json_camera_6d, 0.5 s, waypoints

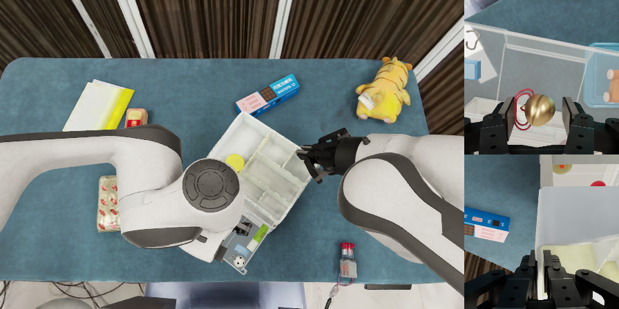R 158 -4 644, -51 -8 86, -59 75 -28, 5. L -25 151 678, 1 35 94, -90 -41 16, 41. Camera 845, -1 -35 -94
{"right": {"position": [0.158, -0.004, 0.644], "rotation": [0.624, 0.654, 0.428, -0.595, 0.753, -0.282], "gripper": 0.005}, "left": {"position": [-0.025, 0.151, 0.678], "rotation": [-0.438, 0.844, -0.310, -0.899, -0.409, 0.157], "gripper": 0.041}}

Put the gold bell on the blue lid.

{"right": {"position": [0.162, -0.005, 0.645], "rotation": [0.617, 0.663, 0.424, -0.611, 0.743, -0.273], "gripper": 0.000}, "left": {"position": [-0.025, 0.151, 0.678], "rotation": [-0.438, 0.844, -0.310, -0.899, -0.409, 0.157], "gripper": 0.000}}
